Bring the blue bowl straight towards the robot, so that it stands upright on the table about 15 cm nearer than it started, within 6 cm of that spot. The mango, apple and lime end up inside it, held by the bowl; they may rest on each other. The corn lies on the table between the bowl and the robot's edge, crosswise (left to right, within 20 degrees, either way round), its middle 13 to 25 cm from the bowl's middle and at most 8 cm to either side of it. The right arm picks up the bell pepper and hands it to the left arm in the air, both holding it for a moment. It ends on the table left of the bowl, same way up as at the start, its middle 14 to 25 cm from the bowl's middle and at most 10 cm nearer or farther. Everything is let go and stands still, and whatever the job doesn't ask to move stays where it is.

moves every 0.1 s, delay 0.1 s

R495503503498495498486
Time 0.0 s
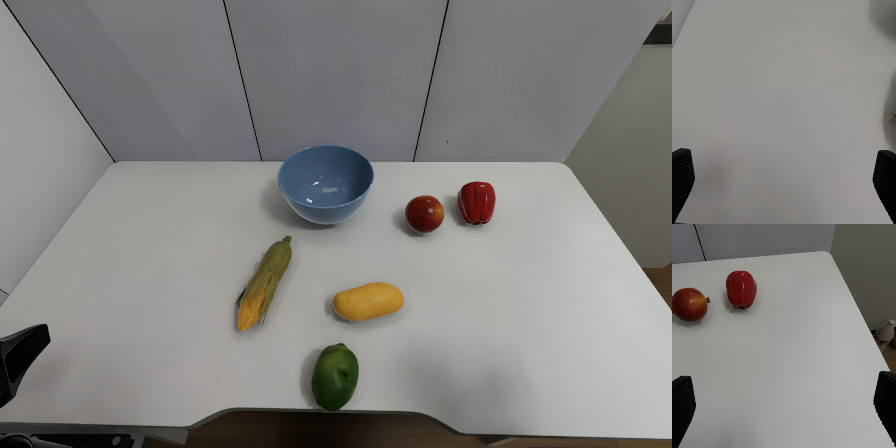C549 R586555274516550585599498483100 L417570277493564576600502508100

R490506505497490496486
R481514510492481493492
R473520515487473490500
R467524519483468488500
R464525520481467487500
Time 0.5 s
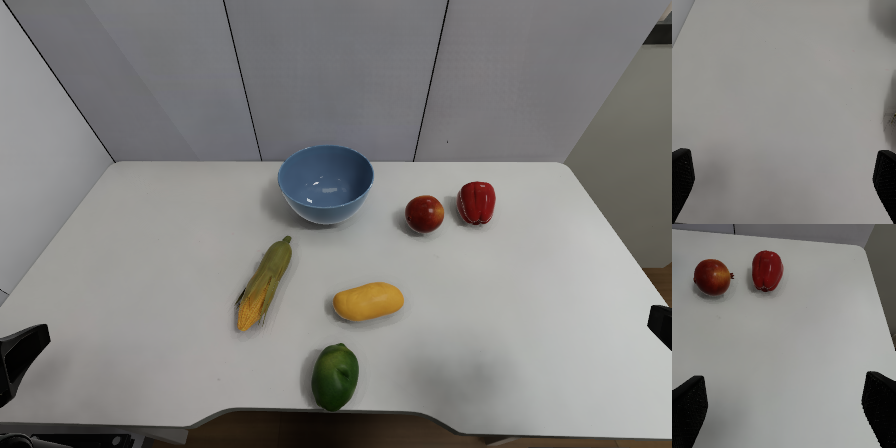C549 R580559277502558581599489506086 L417570277493564576600502508100

R463525520479467487500
R463526520479467487500
R462526520479466489500
R461523521479466490500
R458523524481465491500
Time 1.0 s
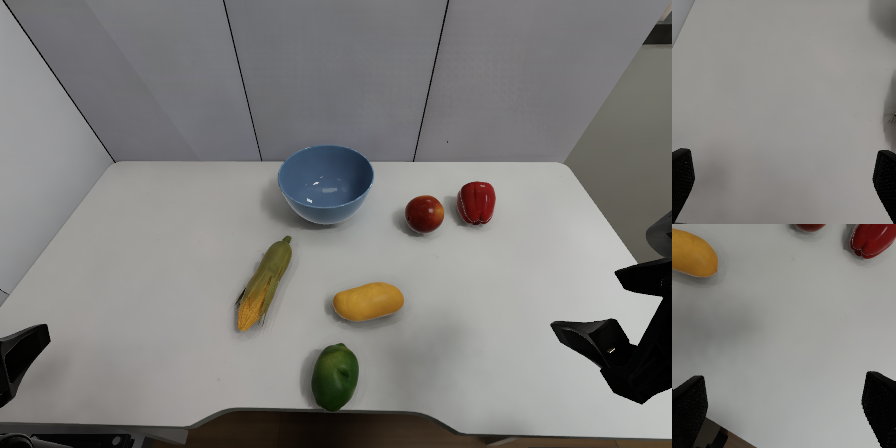C549 R565571285482583552581483556086 L417570277493564576600502508100

R456524525482464493500
R452528527484463495500
R449530529486462497500
R445533531490461500500
R442535533493460503500
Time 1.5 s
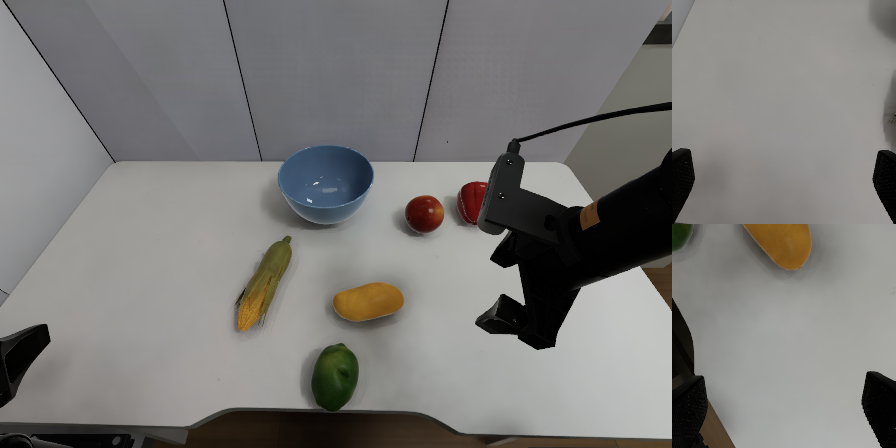C549 R547584295473595514540498592086 L417570277493564576600502508100

R441535533497462506500
R442534533501464508500
R454527526503472507500
R464520520503479506500
R480510512502488504500
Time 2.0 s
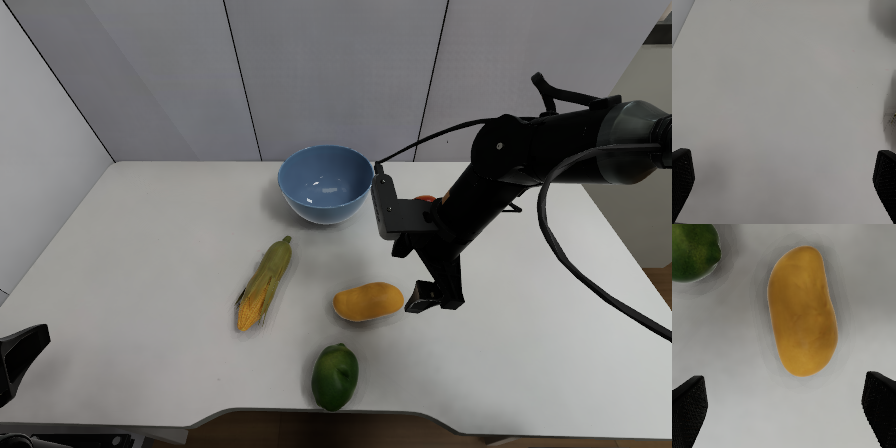C549 R526598307466594494490503599086 L417570277493564576600502508100

R490504506501495503500
R496501503
R497500502
R498500502
R498500502
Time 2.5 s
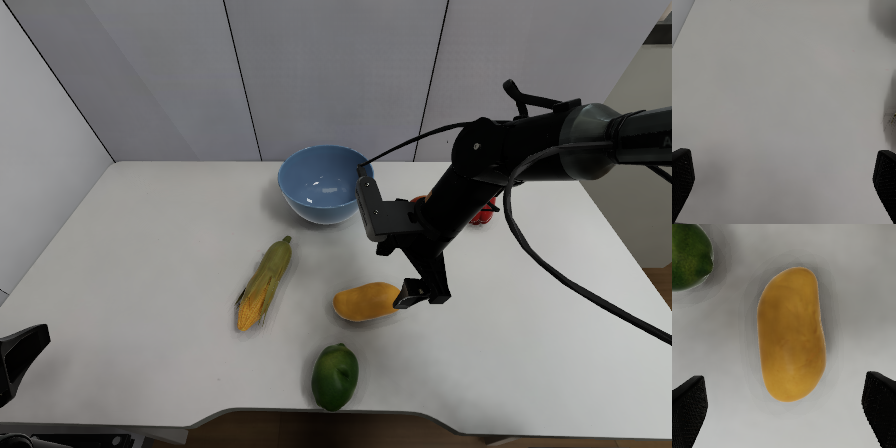C549 R523600309464593492483501599086 L417570277493564576600502508100

R498500502
hold
hold
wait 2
R498509501500499500500
R495518501500497500500
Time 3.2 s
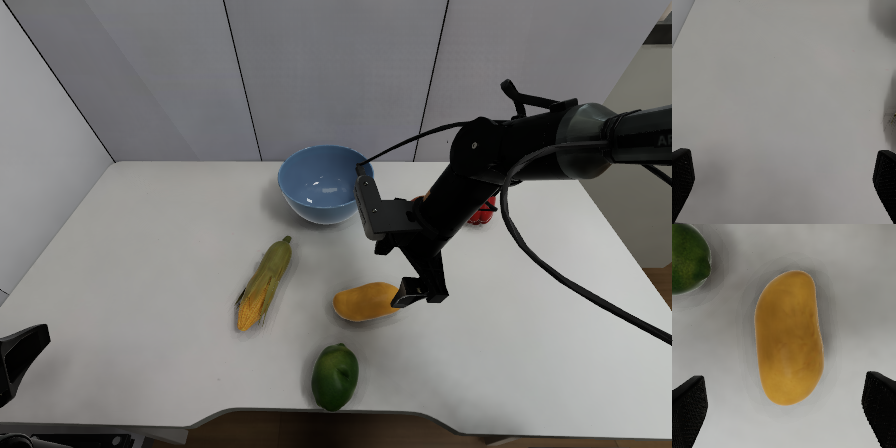C549 R522600310463593492483502599086 L417570277493564576600502508100

R489535501500496500500
R484547500500496499500
R484547498500497499500
R486542495
R491529494
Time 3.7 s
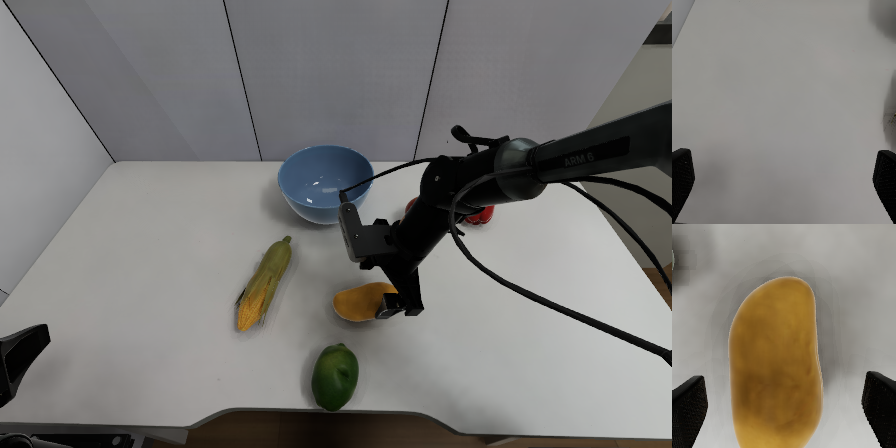C549 R517615311464593491479501598086 L417570277493564576600502508100

R495519494
R499510494
R501506494
R502504494499500499460
R502503494499499499460
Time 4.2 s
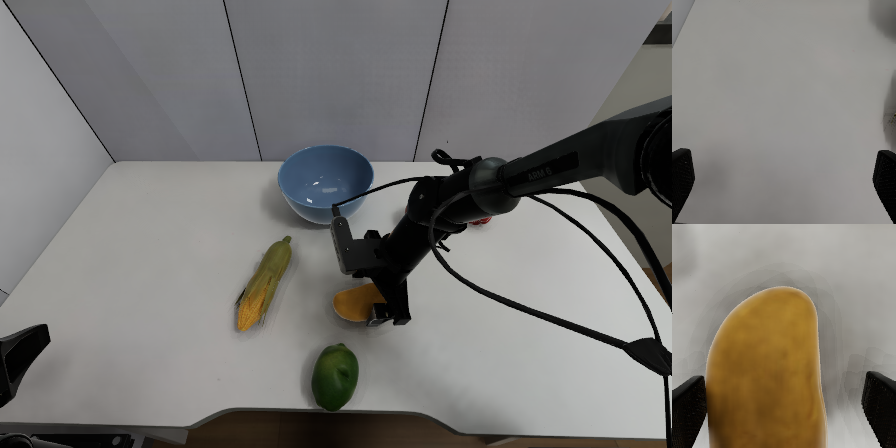C549 R514621311463593492479500598079 L417570277493564576600502508100

R502503493498499499460
R502503494498500499460
R502503494499500499460
R502502495499500500460
R502502495
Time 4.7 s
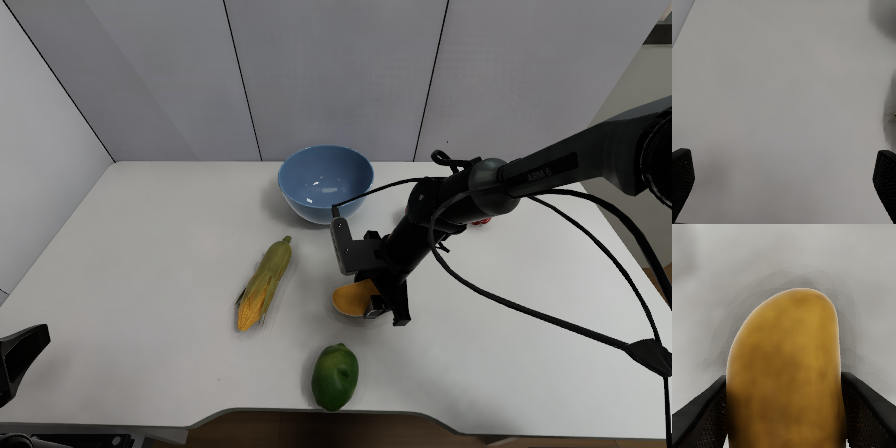C549 R514621311463593493479499598057 L417570277493564576600502508100

R502502496
R502502496
R502502497
R502502497
R502501497
R501501498
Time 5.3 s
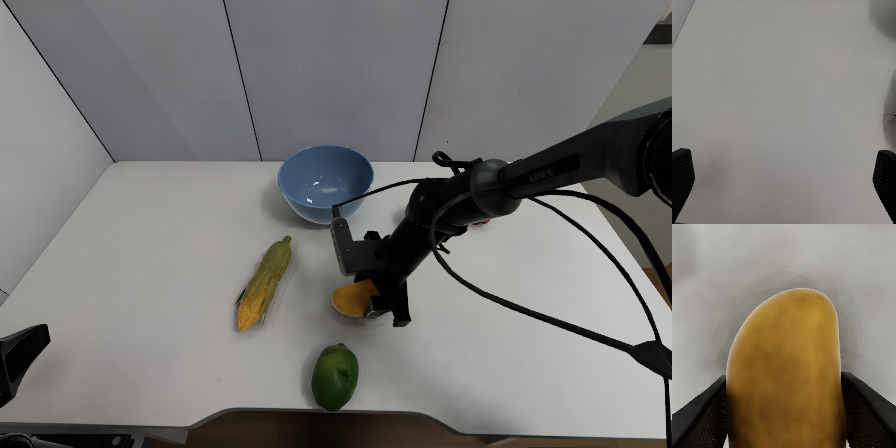C549 R514621311463593493479499598056 L417570277493564576600502508100

R501501498
R501501498
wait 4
R500490499
R500480499
R497461509501503500490
R493442525506506502490
R486432545508518502490
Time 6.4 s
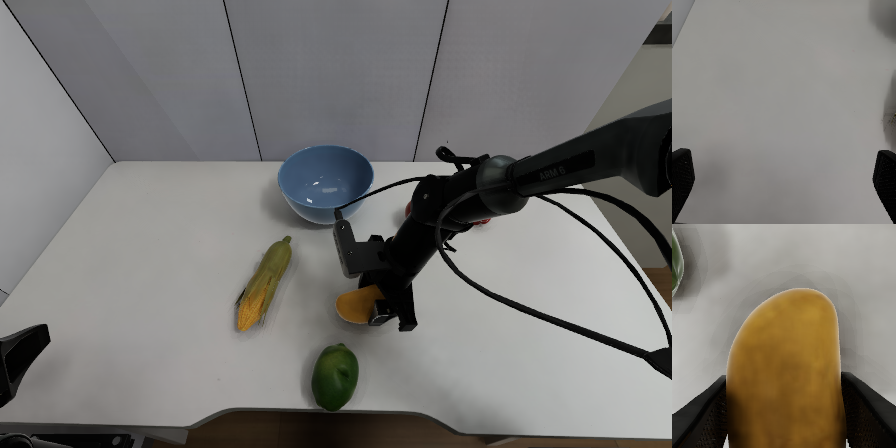C549 R516617308465593488480506598056 L417570277493564576600502508100

R482430558507528501490
R479438570505536500490
R478445577504539499490
R476457582504541500490
R476468583504542500490
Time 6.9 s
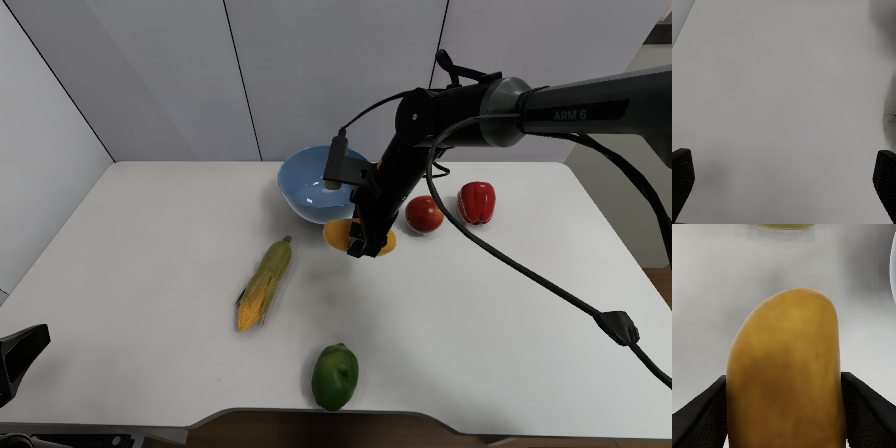C549 R509597330466594504521504598056 L417570277493564576600502508100

R476476583505542501490
R476479582507543502490
R479483572509542504490
R482485561510540506490
R482498550511528507490
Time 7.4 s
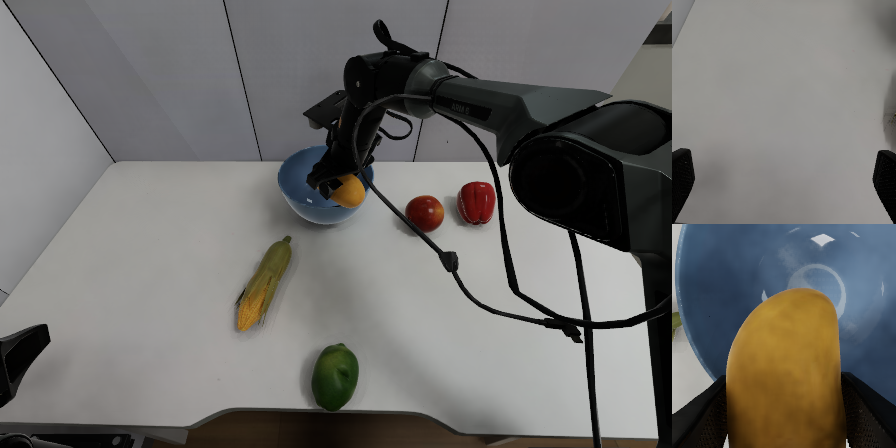C549 R502597359478595521572502569056 L417570277493564576600502508100

R482511544512517507490
R484519531511507506490 L506508502498505499494
R485521521510503506490 L511516503496511497494
R486513514509501505490 L523527503492521495500
R487506513509500505490 L532534503490528494500
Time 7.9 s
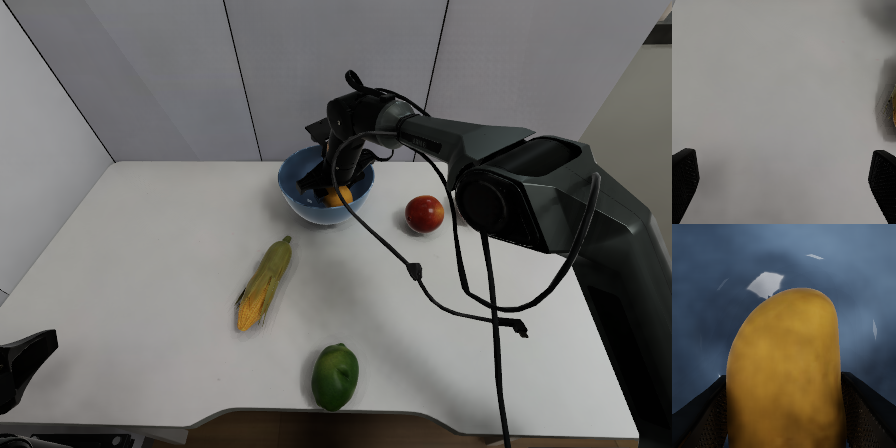C549 R499612367481594529585501553056 L420574277500567575600501499095

R488497512508500504490 L540525501492533492500
R490490513508500504490 L546513499495536490500
R491484513508500504515 L542497498496530491500
R491482513508500504515 L537488498496523492500
R492471514508500504512 L535495499488515505500
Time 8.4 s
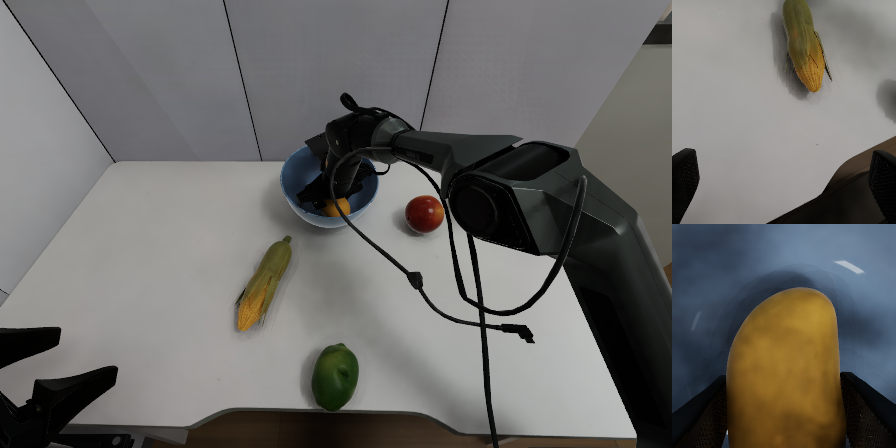C549 R498618367481594530585501553063 L437581276540571557587488453095

R492460515508500504500 L536502500481512517500
R504442512507500503500 L545511501480508525500
R514426510506501503500 L555515499482505527500
R534426502507504503530 L565519501490497523500
R550436494508507504530 L571522503496493518500
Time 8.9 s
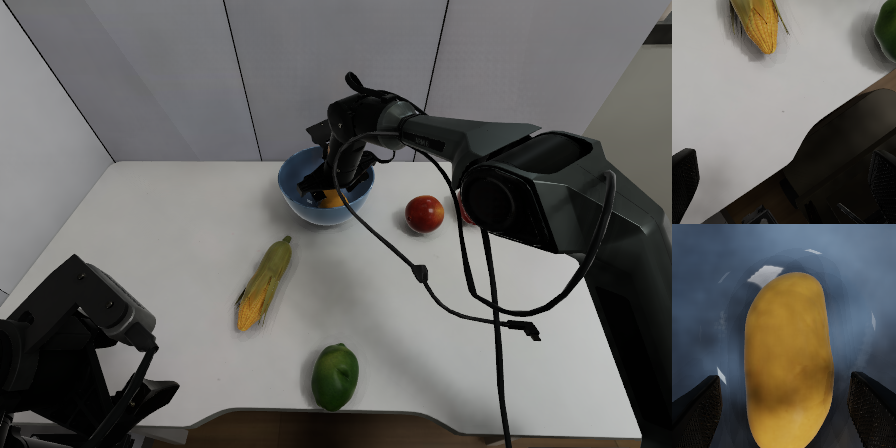C549 R501608366482594529585500553077 L454584275522593530581499442095

R562455488508510504517 L576525502500487508500
R564466488509511505500 L578525502503484501500
R564476489510512505500 L577525502504482495500
R564481490511512505500 L575523502504481491500
R560487491511513504500 L559519501503484490500
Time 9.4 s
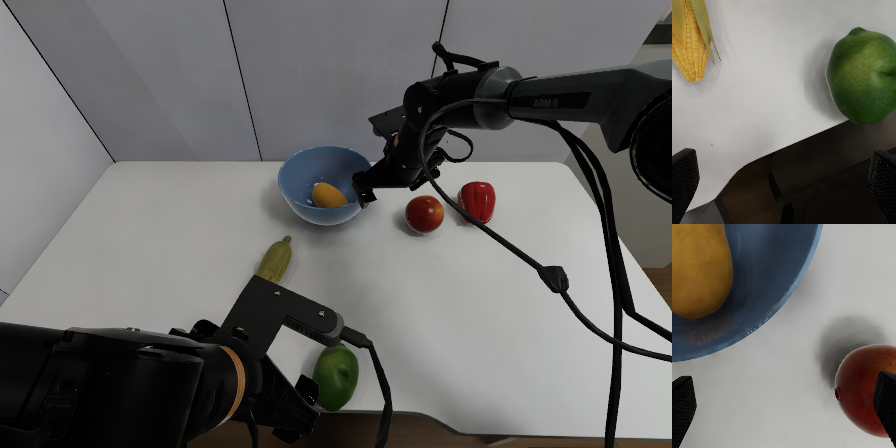C549 R529600353486594530591500541099 L484595276506595532590508458095

R556490493511512504500 L545514500502487491500
R543490499511510503500 L525508500501493495500
R533488505511508503500 L512503500501496498500
R516483512511505503500 L504501500
R506480517511502502500 L502500499
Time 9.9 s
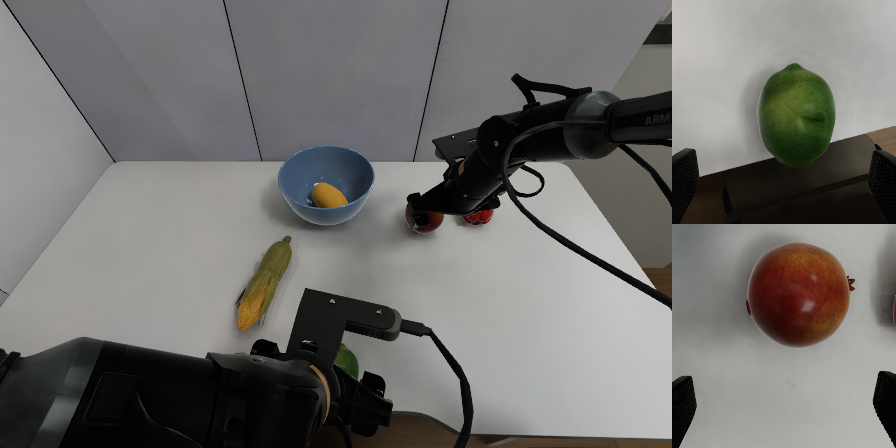C549 R549604343490594533596500527099 L498600276510593535596500471095

R499479519510501502500 L501501499
R498479519510501502500 L502501500
R498479519510500502500
R498479519510500502500
R498482516508500502500
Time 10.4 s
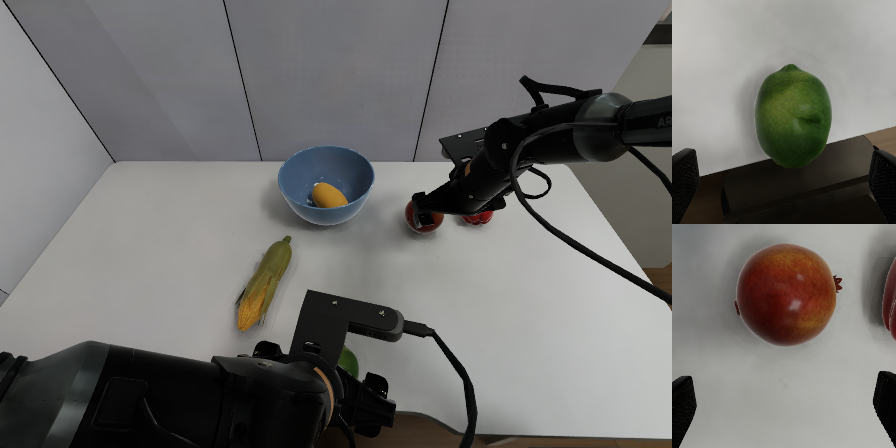C549 R551603344490593536597500525099 L499600275510593535596500472095

R498487512505500501500
R499492508503500501500
R500497504
hold
hold
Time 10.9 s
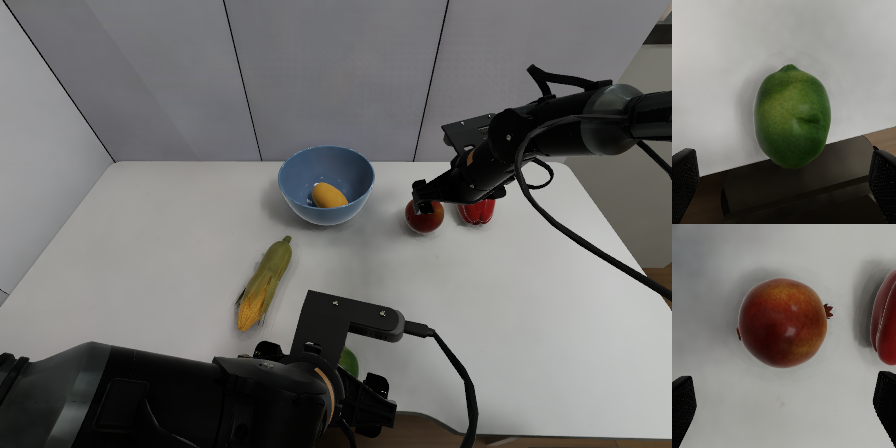C549 R550599348489590541597500525099 L499600275510593535596500472095

hold
hold
L502508501
L504517503500498500500
L507535508500497500500
L509548513500496499500
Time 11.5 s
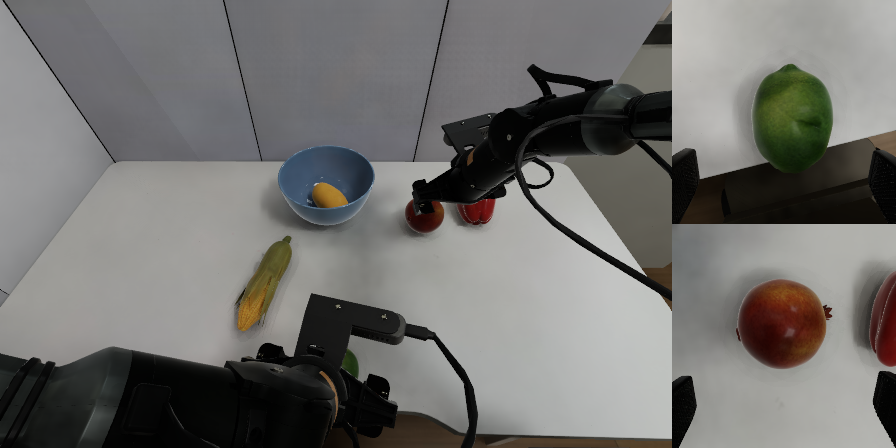C549 R550599348489590541597500526099 L500603276509593536596501472095

L507548515500497499500
L503542516
L500528512
L498518508
L496509505
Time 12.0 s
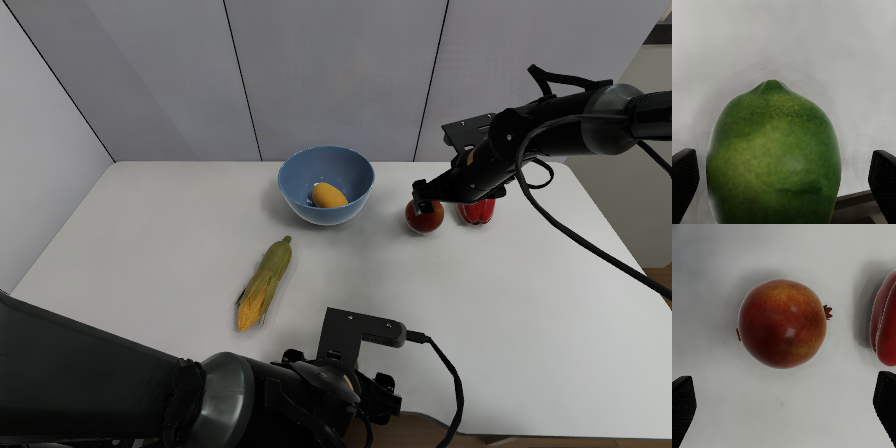C549 R550599348489590541597500526099 L504620281510593536597500474095

L496506503
L495504502499499501460
L495503502499499501460
L495502502499499501460
L495502501500499501460
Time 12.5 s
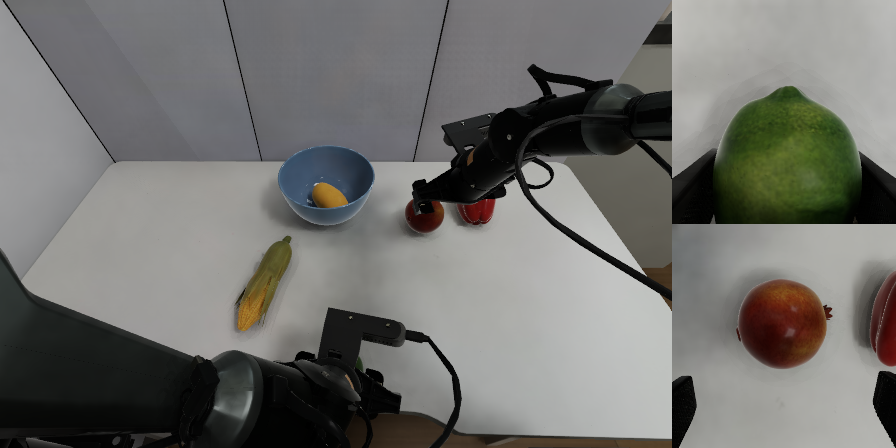C549 R550599348489590541597500525099 L504621281510593536597499474066

L495502500500499501460
L495502500500500501460
L496501501
L496501500
L496501500
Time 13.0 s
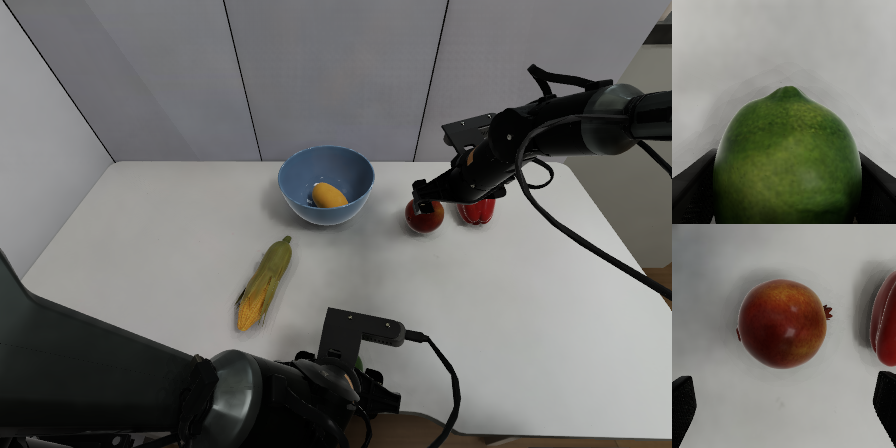C549 R550599348489590541597500525099 L504621281511593536597499474066

L497501500
L497501500
L498501500
L498501500
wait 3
L499489500
L499478500
L500460514500497498490
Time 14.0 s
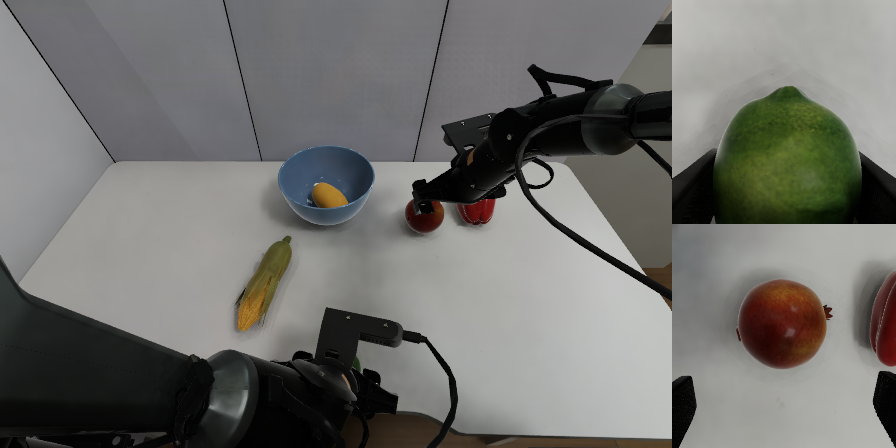C549 R550599348489590541597500525099 L502621281509593536597501474066

L505444528501493494490
L508438547501497493490
L509438559501502494490
L509446569501505495490
L508452575501505495490
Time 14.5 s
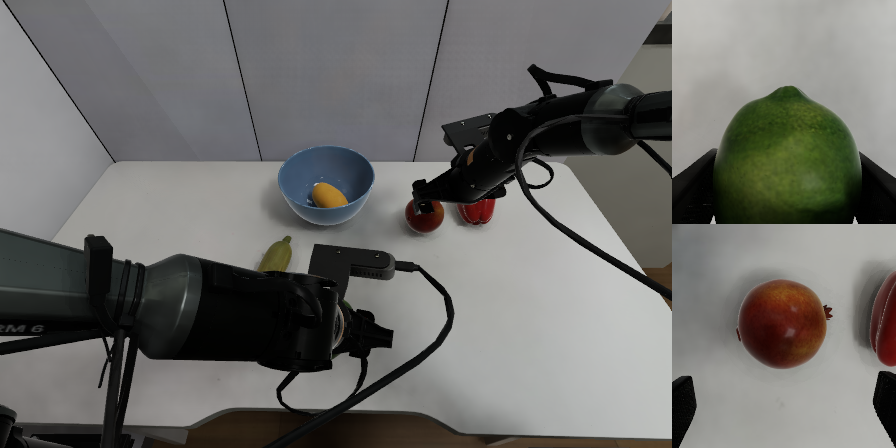C549 R550599348489590541597500525099 L501604297509593535598499479066

L507461579502506496490
L507468582502506497490
L506477584503508498490
L506482584503510498490
L506485585505512497490
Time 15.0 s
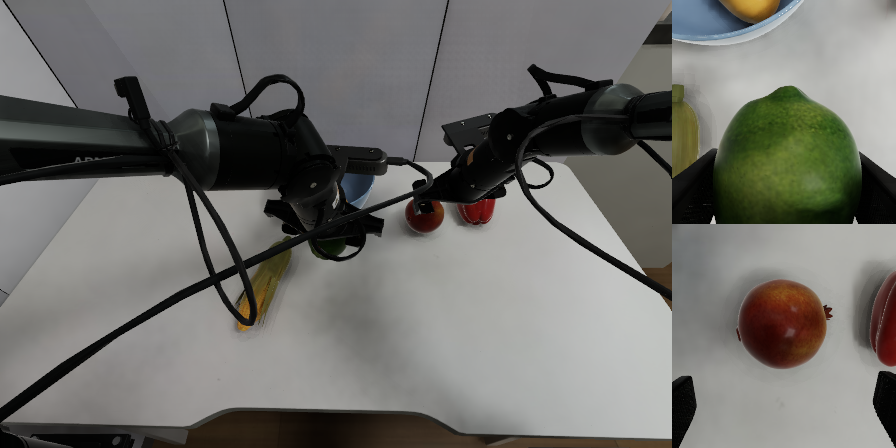C549 R550599348489590541597500525099 L501594330511593534596498473066

L507485586506514496490
L507486586509517496490
L506486585511521496490
L508496578512517496490
L510505571512512496490
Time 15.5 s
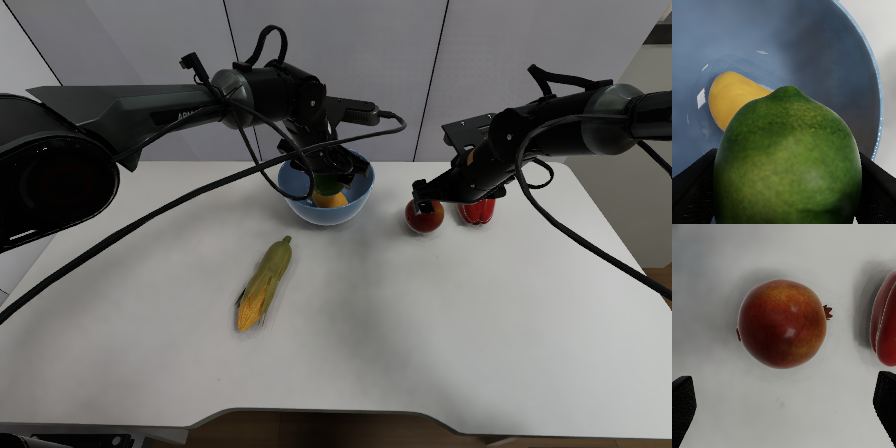C549 R550599348489590541597500525099 L501595365521591536589498454066

L513518550509506496490
L516526532506504497490
L516521520505502496490
L516512518506502496490
R498508505 L511511510504501497490
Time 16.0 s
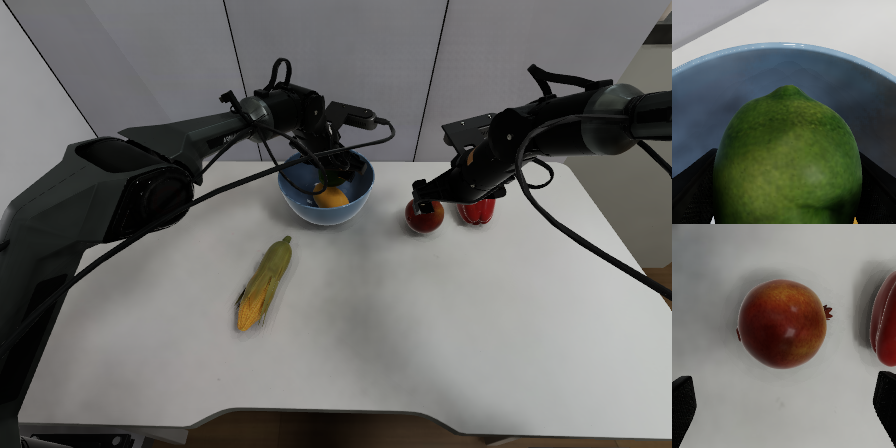C549 R550599348489590541597500525099 L504607381525588541585500447066

R497517510 L508509506
R494536520 L505506502500501499515
R493550527 L504505501500501500515
R493550526 L502493497499501500512
R495544522 L501472496
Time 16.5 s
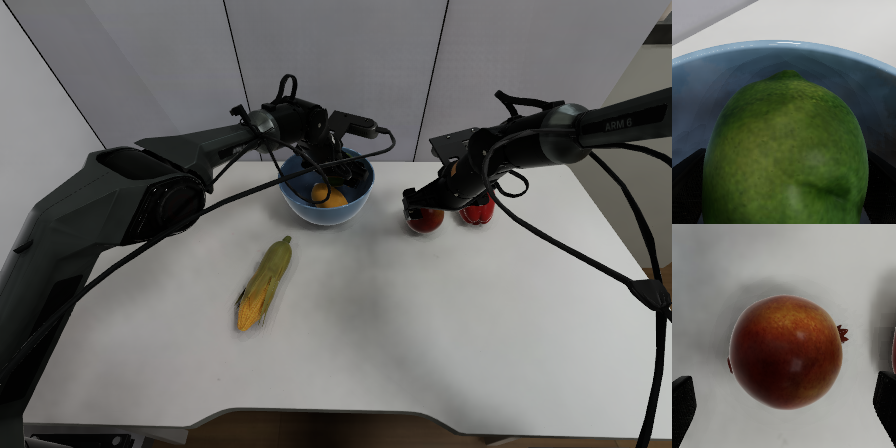C549 R548611354489591541597501525099 L504613382525588540585500447079

R497528515 L493451481501501499500
R499516510 L485438467501501499500
R500508506 L478442451501501499505
R500504504 L474450442502502498505
R501503502501500499460 L473466437503502498500
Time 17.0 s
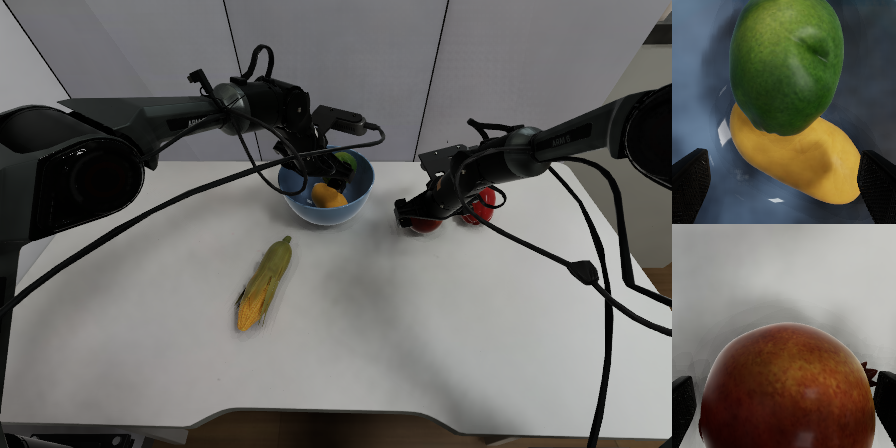C549 R547621359489591541597501525099 L495602366521592533585500447083

R501502501500500499460 L473477436503503498500
R500502501500499499460 L475488437503503498500
R500502500500499499460 L474495438503503498500
R500502499500499499460 L476501442503503498500
R500502499500499500460 L477505446502503498500
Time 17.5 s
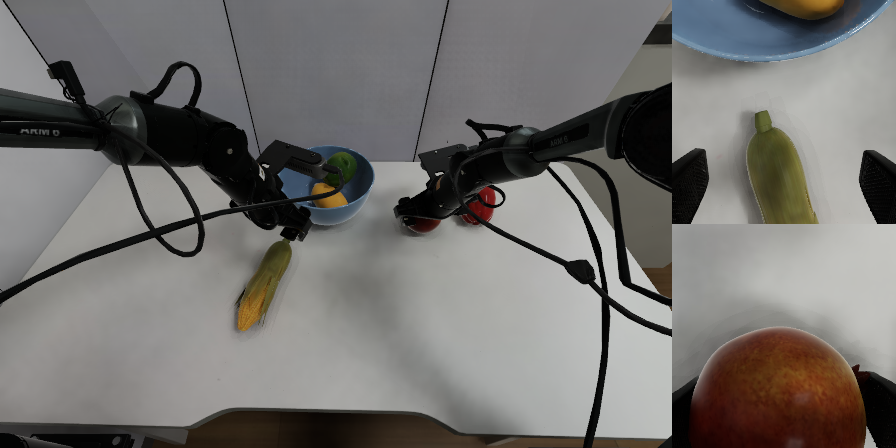C549 R547621360489590542597500525082 L478601335519594528583500445084

R500502499 L485503460503503498500
L491500472504502497500
R500502499 L501494491505502496500
R500501499 L507489503506501496500
R501501498 L511486510506501496500
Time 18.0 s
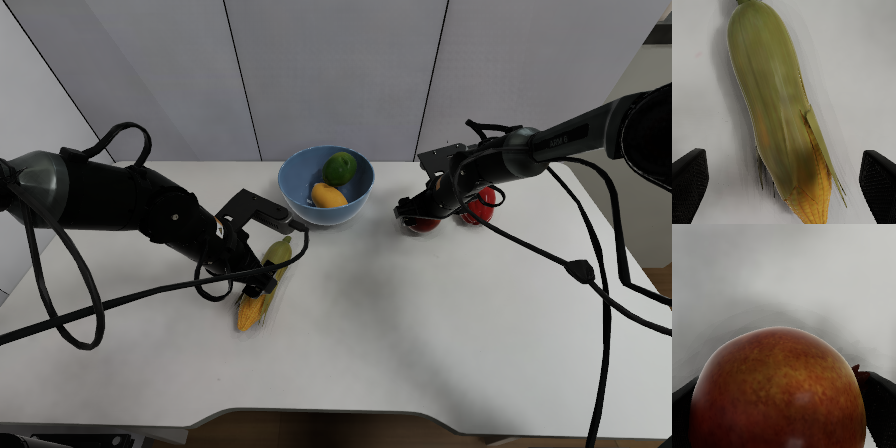C549 R547621360489590542597500526082 L468607317517596524582499443084

R501501498 L511486511506501496500
L511486511506501496500
L511486511506501496500
L509488509505501496500
L506492507503500497500
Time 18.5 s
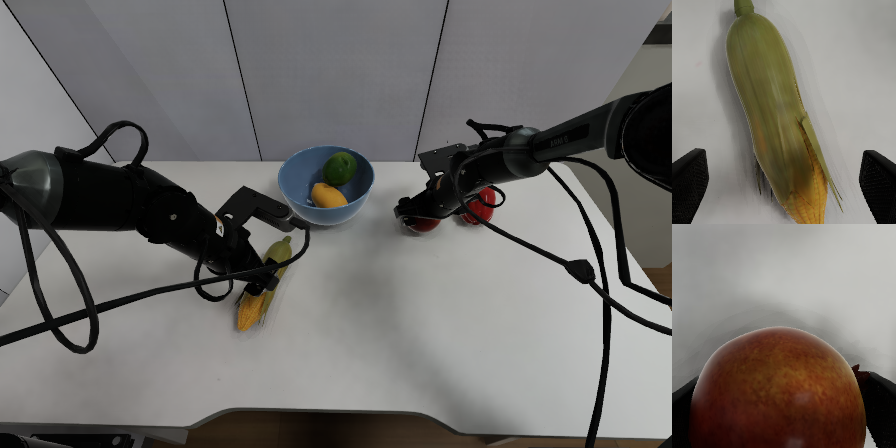C549 R547621360489590542597500526082 L469605318519595526582499442084

L503495504
L502498502
hold
hold
hold
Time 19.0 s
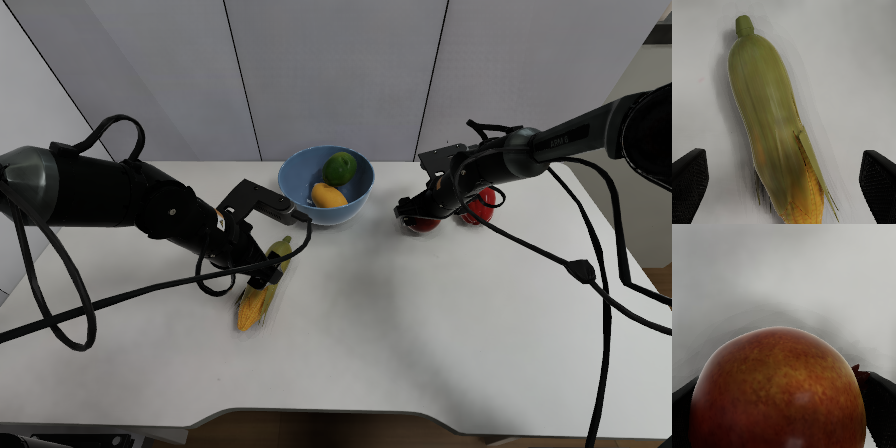C549 R547621360489590542597500526082 L471603319521594528582499442084

hold
R500490499
R500479499
R491456501501500501490
R480435505503500502490
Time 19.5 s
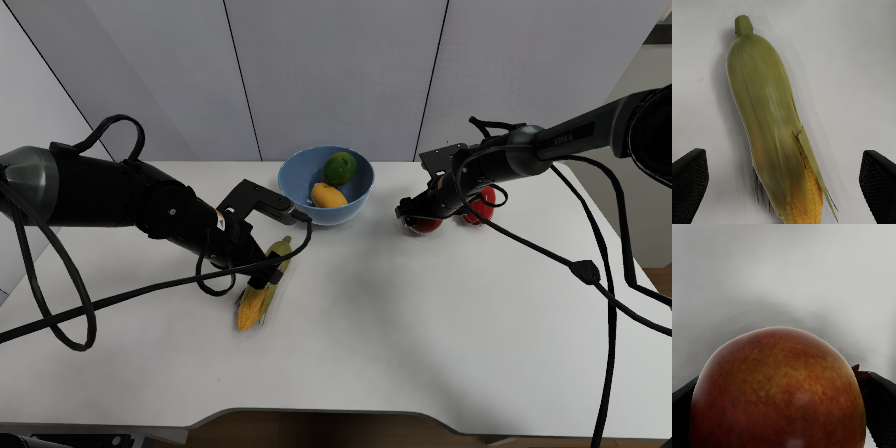C549 R548619358489591540597500526082 L471603319521594528582499442084

R464423510504501505490
R450420512504502507490
R436435511501502508490
R426450510499501507490
R419471509496500506490
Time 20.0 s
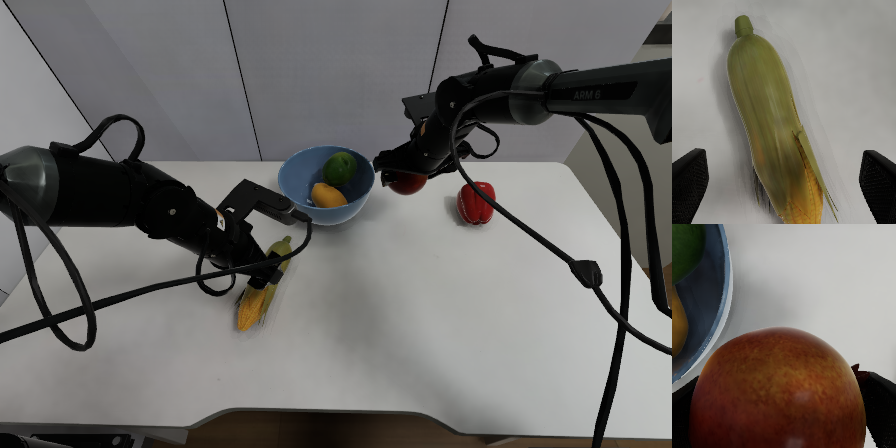C549 R532593362485589542597505525082 L471603319521593528582499442084

R416488508494500505490
R419503508495500505490
R422510507496501505490
R444522507498501504490
R464531506
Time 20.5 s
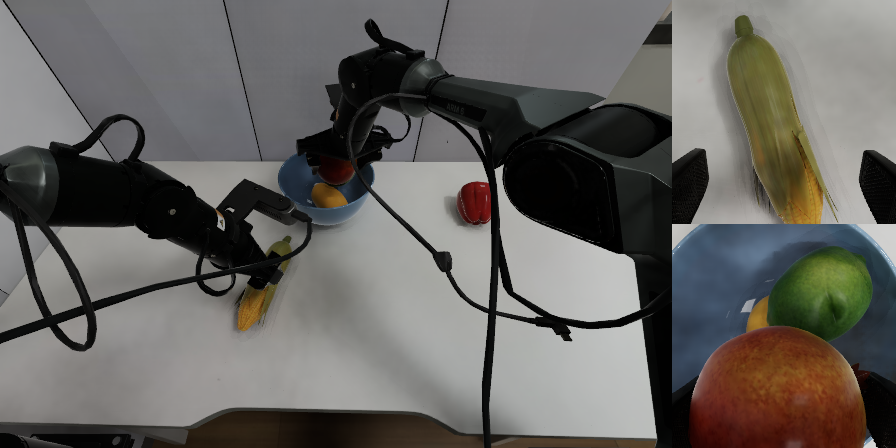C549 R500594367479591536596512525082 L471603319521593528582499442084

R481529505
R488521509503501502490
R489507509504501503490
R492501507504501503490
R494501505503501502515
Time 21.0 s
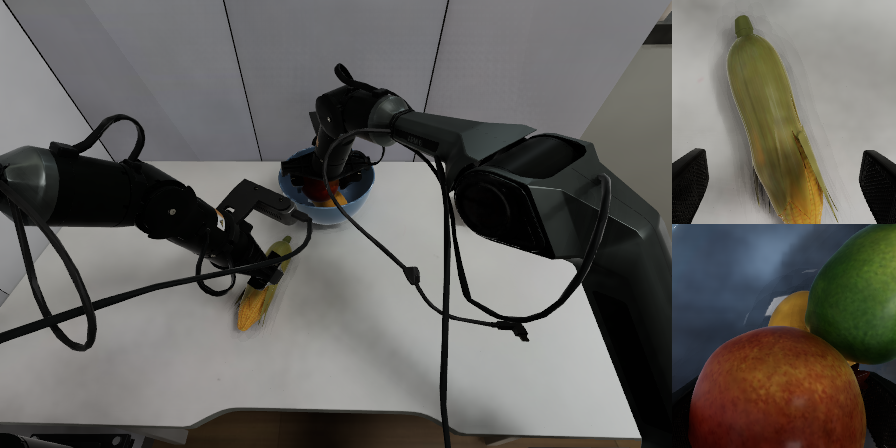C549 R493606367479592534596514524082 L471603319521593528582499442084

R495501504502500501515
R498490502502500500512
R500475500
R515453497503500502500
R529435494503500504500
